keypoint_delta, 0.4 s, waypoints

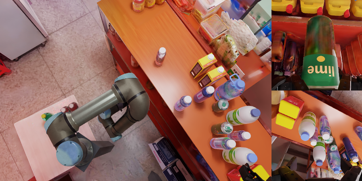R 448 824 -108, 29 86 42, -85 3 53, 88. L 13 1453 337, 69 47 55, -62 0 78, 63. Camera 2058, 0 97 24, 100 0 0

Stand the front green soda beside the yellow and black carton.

L511336469530499463478499523
